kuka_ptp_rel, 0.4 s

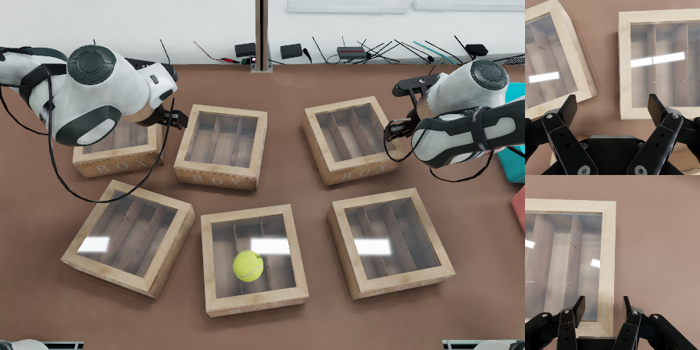R joints 11 16 1 -135 -2 171 1, 584 -386 111, 34 8 -94, 24 -97 0, 55. L joints -21 7 -6 -132 28 160 -42, 553 250 200, 41 -4 -91, -16 -99 -3, 88. Camera -4 1 881, 51 0 -86, 0 -100 0

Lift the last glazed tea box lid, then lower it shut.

R: PTP_REL {A1 0.03, A2 0.35, A3 -0.04, A4 0.00, A5 -0.04, A6 0.35, A7 0.04}
R: GRIP(54.8)
L: PTP_REL {A1 -0.06, A2 0.07, A3 0.03, A4 -0.01, A5 0.13, A6 0.06, A7 -0.16}
L: GRIP(88.4)
